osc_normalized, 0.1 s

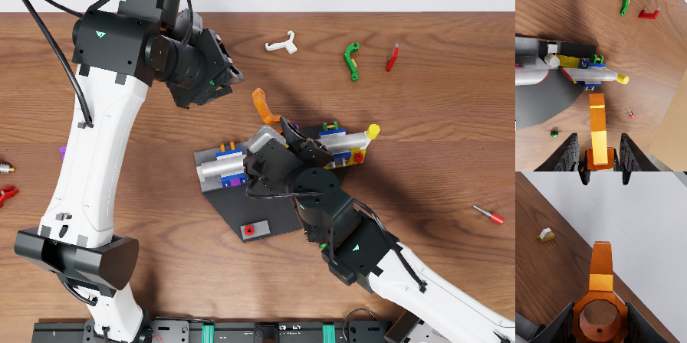R 330 -11 271, 91 33 -23, 41 -70 59, 30. L 391 64 319, 24 -58 -78, 34 -70 63, 27. Camera 41 24 908, 32 0 -95, 0 -100 0

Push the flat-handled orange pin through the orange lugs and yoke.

[0.000, 0.000, 0.000, 0.000, 0.000, 0.000, 1.00, 0.064, 0.048, -0.042, 0.028, -0.055, 0.001, 0.42]
